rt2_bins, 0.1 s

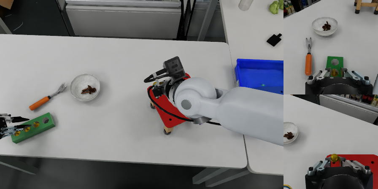R 569 -8 182, 51 28 -81, 50 -87 1, 22. L 434 463 75, 41 -57 -71, -82 -57 -1, 25. Camera 167 14 896, 45 3 -89, 7 -100 0

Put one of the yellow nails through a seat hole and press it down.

0 128 128 128 128 128 128 255 128 128 128 128 128 128 180
